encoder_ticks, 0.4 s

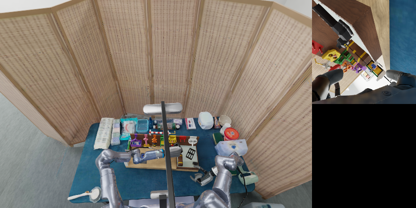R joints 53 -86 -49 -35 -133 99 -106, 274 -244 107, 71 64 -30, -62 36 -70, 71, tips -16 84 134, -23 147 134, -28 81 85, -45 82 78, -63 85 72. L joints -76 -80 -20 -88 101 29 64, 415 -121 233, 72 -20 -66, -27 -96 0, 64, tips -2 82 133, 13 139 149, 16 84 79, 34 90 74, 51 88 66. Camera -105 22 1252, 69 -2 -73, -5 -100 -2
2650,1075,1488,1649,536,3175,841,71,-16,84,134,-23,147,134,-28,81,85,-45,82,78,-63,85,72,1183,1136,1823,1046,3199,2381,2781,64,-2,82,133,13,139,149,16,84,79,34,90,74,51,88,66

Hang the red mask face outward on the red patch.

2547,1064,1521,1662,589,3205,873,79,-16,84,134,-23,146,135,-28,82,85,-45,82,78,-63,85,73,1160,977,1693,1131,2868,2281,3068,20,-2,81,134,13,139,149,16,84,79,34,90,74,51,88,66
